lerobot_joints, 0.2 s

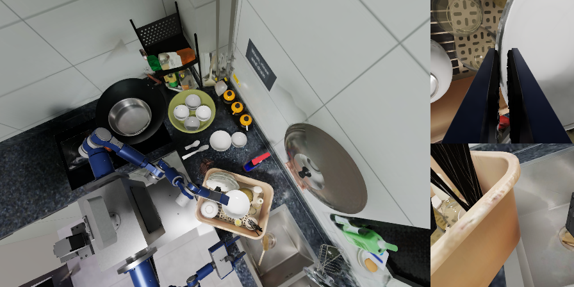R joints -138 78 124 -145 46 35 3, 387 -400 171, 93 -1 -36, -11 -95 -28, 86. L joints -122 -134 146 -78 0 101 -112, 412 -140 255, 29 -39 -87, 63 -61 48, 4. Camera 391 -93 1353, 12 23 -97, 89 -46 0
{"right_j1.pos": -138.0, "right_j2.pos": 78.5, "right_j3.pos": 123.6, "right_j4.pos": -144.6, "right_j5.pos": 46.1, "right_j6.pos": 34.6, "right_j7.pos": 3.0, "right_grip.pos": 100, "left_j1.pos": -121.9, "left_j2.pos": -133.5, "left_j3.pos": 146.4, "left_j4.pos": -77.7, "left_j5.pos": 0.3, "left_j6.pos": 101.1, "left_j7.pos": -112.2, "left_grip.pos": 5}

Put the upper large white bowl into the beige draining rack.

{"right_j1.pos": -138.0, "right_j2.pos": 78.5, "right_j3.pos": 123.6, "right_j4.pos": -144.6, "right_j5.pos": 46.1, "right_j6.pos": 34.6, "right_j7.pos": 3.0, "right_grip.pos": 100, "left_j1.pos": -121.6, "left_j2.pos": -133.5, "left_j3.pos": 148.2, "left_j4.pos": -77.0, "left_j5.pos": -0.2, "left_j6.pos": 100.3, "left_j7.pos": -113.7, "left_grip.pos": 0}
